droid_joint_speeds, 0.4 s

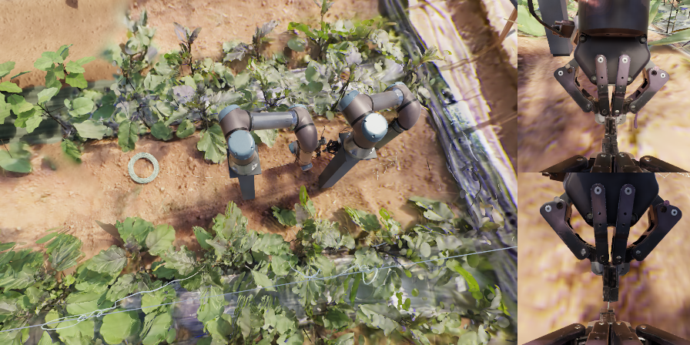R joints -168 28 56 -198 -98 -170, -220 278 185, 5 41 -91, 100 0 6, 1. L joints 200 26 86 -148 -75 15, -220 313 197, 3 -82 -58, -100 -1 -5, 2. Camera 475 -292 2102, -30 4 -95, 14 99 0

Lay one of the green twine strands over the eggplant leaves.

[0.00, 0.00, 0.00, 0.00, 0.00, 0.00, 0.69, 0.00, 0.00, 0.00, 0.00, 0.00, 0.00, 1.00]
